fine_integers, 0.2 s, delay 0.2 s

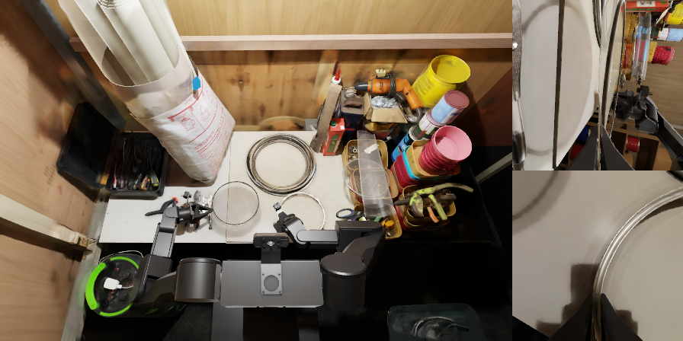R 292 -72 35, 33 19 -92, 51 -86 0, 7. L 347 247 75, 23 -94 -24, 10 -23 97, 1. Camera -99 32 1330, 46 1 -89, 0 -100 -1
29204,-7227,3511,-28815,-7818,-5738,726,34750,24673,7517,18016,2607,1413,140

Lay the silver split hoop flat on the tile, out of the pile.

28461,-7832,2059,-28934,-7813,-5642,0,34755,24675,7520,18018,2601,1414,0
